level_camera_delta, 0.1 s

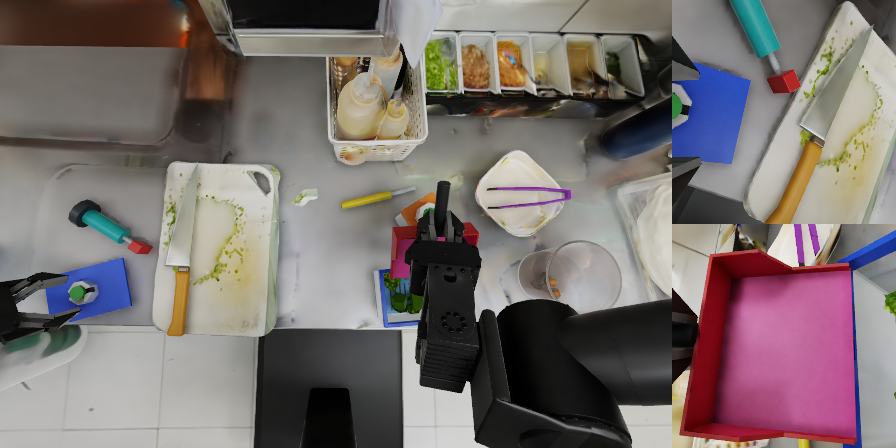R 159 481 69, 21 67 71, -98 20 10, 18. L -484 620 -49, 53 82 23, 48 -6 -88, 58. Camera 707, 1 99 14, 100 -1 0

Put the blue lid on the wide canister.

R500500500500500500482 L492504499501504499506
